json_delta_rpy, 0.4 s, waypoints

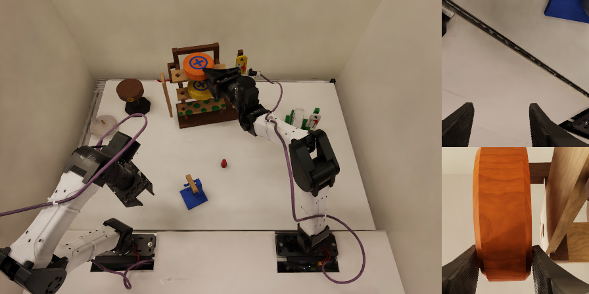R 509 31 304, 86 51 0, -1 2 -100, 34. L 105 211 209, 15 -11 -98, 68 -71 18, 40. Camera -166 -8 964, 50 -1 -86, 0 -100 1

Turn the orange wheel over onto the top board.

{"right": {"position": {"x": 8.4, "y": 2.3, "z": -15.7}, "rotation": {"roll": -1.3, "pitch": 1.3, "yaw": -0.5}, "grip": 0.00}}
